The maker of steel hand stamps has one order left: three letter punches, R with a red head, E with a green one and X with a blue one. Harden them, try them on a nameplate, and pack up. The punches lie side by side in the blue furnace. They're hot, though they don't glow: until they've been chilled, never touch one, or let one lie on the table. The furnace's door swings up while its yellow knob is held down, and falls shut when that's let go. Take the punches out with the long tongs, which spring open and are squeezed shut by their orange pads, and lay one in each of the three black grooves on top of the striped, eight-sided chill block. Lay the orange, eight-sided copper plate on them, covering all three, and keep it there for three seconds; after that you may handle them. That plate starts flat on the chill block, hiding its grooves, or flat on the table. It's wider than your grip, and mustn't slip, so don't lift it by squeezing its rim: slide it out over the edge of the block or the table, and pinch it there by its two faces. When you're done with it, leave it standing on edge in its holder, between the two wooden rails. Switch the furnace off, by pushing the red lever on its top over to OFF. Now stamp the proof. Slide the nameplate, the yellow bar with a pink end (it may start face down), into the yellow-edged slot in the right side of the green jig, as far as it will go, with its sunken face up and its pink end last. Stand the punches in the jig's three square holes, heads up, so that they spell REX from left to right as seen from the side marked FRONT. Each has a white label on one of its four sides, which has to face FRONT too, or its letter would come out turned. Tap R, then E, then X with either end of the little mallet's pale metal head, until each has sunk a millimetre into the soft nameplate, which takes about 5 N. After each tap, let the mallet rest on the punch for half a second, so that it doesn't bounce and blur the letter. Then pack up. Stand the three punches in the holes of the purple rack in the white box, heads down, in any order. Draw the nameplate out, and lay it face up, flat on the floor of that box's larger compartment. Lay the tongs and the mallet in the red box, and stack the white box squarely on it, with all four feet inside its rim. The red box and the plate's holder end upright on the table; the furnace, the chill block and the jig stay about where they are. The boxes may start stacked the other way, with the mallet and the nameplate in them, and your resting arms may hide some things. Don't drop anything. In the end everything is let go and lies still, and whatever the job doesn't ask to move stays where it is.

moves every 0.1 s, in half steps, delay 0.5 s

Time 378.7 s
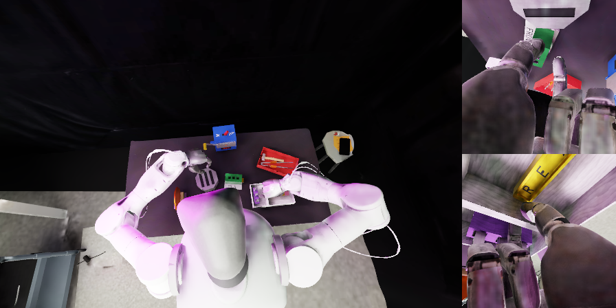C568 R548775305493600503600507498009e609670274 L463756338521596480559504581020e385708261

hold
R503502513500504498494e497502503
R514506546503510497494e493508511
R529510585503520495494e490516518
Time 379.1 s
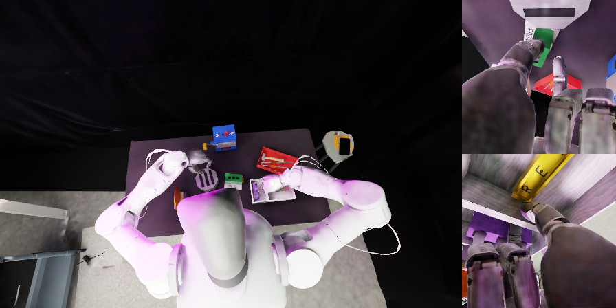C568 R548772309494600503600506498009e608667275 L463756338521596480559504581020e385708261

R537510614503528495494e486524525
R539506629505532497494e483530529
R539502631504534499494e481534528
R537498622501536502494e481536526
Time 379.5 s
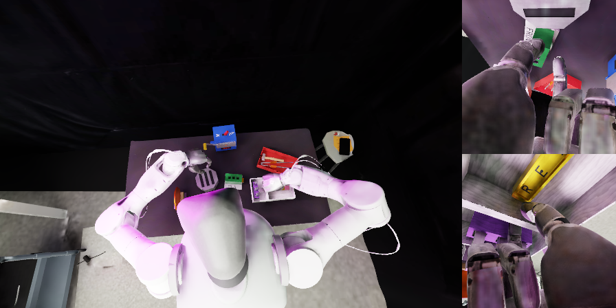C568 R549772312494600504600506496009e607668275 L463756338521596480559504581020e385708261

R533496602501532506494e482534523
R525496576503524507494e486528515
R514498544501516502494e492518508
R505500515500506500494e497506503
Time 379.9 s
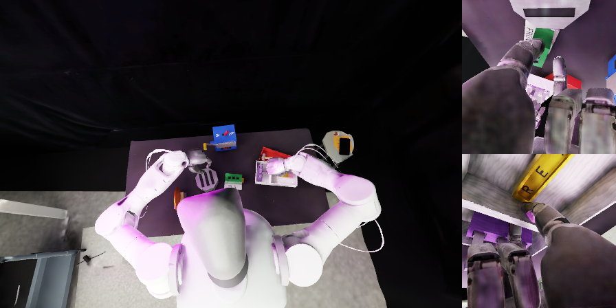C568 R556773336498600508597504474009e605673280 L463756338521596480559504581020e385708261

hold
hold
hold
hold
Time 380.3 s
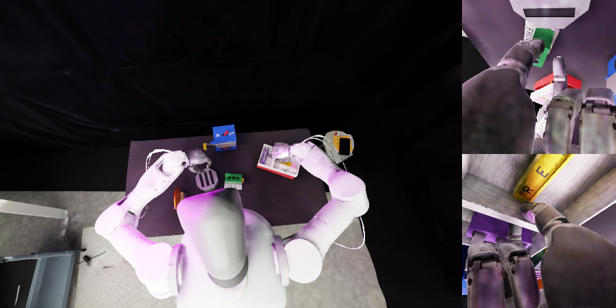C568 R563772354496599510589508455009e602679284 L463756338521596480559504581020e385708261

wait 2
R500502502
R500506502
R500508500
R500506500
R500506500
R500508502e489492510
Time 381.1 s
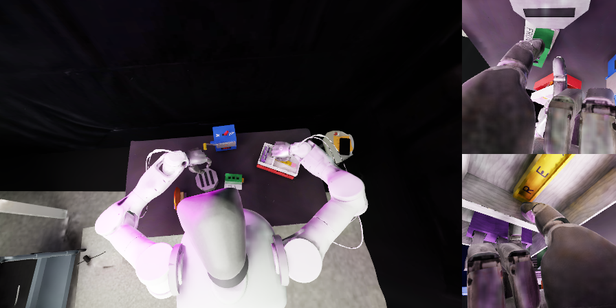C568 R563772355497599510588508453009e601680285 L463756338521596480559504581020e385708261

R500508502e489492512
R500504502
R500506500
R500508502
